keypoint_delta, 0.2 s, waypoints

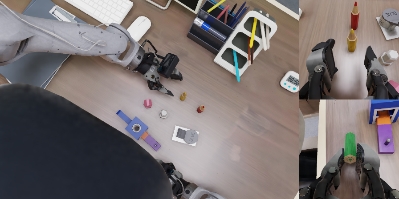R 0 932 -54, -74 42 52, 62 14 77, 19. L 82 883 201, 79 42 -45, -49 1 -87, 45. Camera 967, 0 98 18, 100 0 0

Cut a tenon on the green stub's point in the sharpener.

R502509498509497515486491486 L499501499497501496501502503
